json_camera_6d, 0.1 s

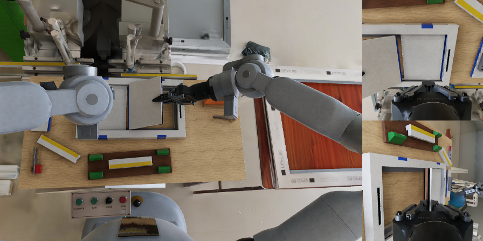R -74 -58 823, -90 16 41, -44 -23 -87, 10. L -229 -74 779, -17 -11 98, -99 0 -17, 0. Camera 1068, 16 -27 -95
{"right": {"position": [-0.074, -0.058, 0.823], "rotation": [0.043, 0.962, -0.270, -0.436, -0.225, -0.871], "gripper": 0.010}, "left": {"position": [-0.229, -0.074, 0.779], "rotation": [-0.015, 0.994, 0.108, -0.985, 0.004, -0.171], "gripper": 0.000}}

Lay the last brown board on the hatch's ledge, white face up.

{"right": {"position": [-0.074, -0.056, 0.826], "rotation": [0.044, 0.962, -0.269, -0.438, -0.223, -0.871], "gripper": 0.000}, "left": {"position": [-0.229, -0.074, 0.779], "rotation": [-0.015, 0.994, 0.108, -0.985, 0.003, -0.171], "gripper": 0.000}}
